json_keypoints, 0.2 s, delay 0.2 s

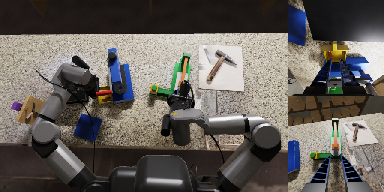R 433 -136 183, 71 -13 -69, -19 -98 -1, 32. L 466 298 84, 4 -12 -99, 98 20 2, 25. Camera 147 1 1083, 28 5 -96, 2 -100 -4
{"right": {"points": [347.5, -119.7, 265.8, 437.4, -110.5, 182.8, 427.6, -161.1, 182.6]}, "left": {"points": [461.3, 311.7, 202.7, 488.6, 302.1, 84.0, 444.2, 293.1, 83.2]}}

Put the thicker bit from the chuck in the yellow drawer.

{"right": {"points": [347.5, -120.1, 265.5, 437.6, -110.4, 182.6, 427.6, -161.7, 182.3]}, "left": {"points": [461.3, 308.1, 204.2, 488.4, 298.4, 85.4, 443.1, 289.5, 84.8]}}
